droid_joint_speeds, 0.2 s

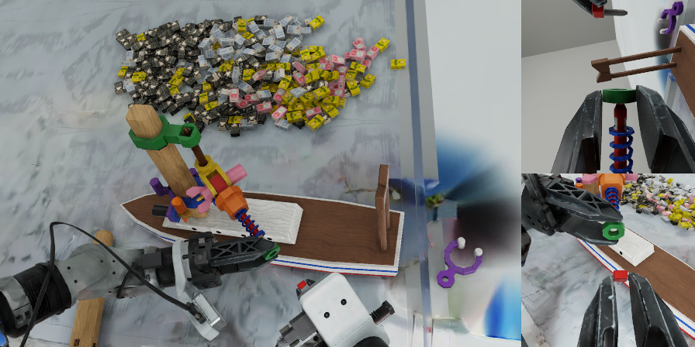R joints 10 -50 38 -12 27 -17 4, 217 -97 150, 71 63 -32, 66 -75 2, 9. L joints -40 33 -62 32 73 -28 41, 267 -44 146, 24 -97 -6, 15 10 -98, 21. Camera 0 -198 717, 53 25 -81, 14 -97 -21

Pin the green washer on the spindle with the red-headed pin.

[0.00, 0.00, 0.00, 0.00, 0.00, 0.00, 0.00, 1.00, -0.05, 0.01, 0.00, 0.08, 0.00, -0.06, 0.06, 1.00]
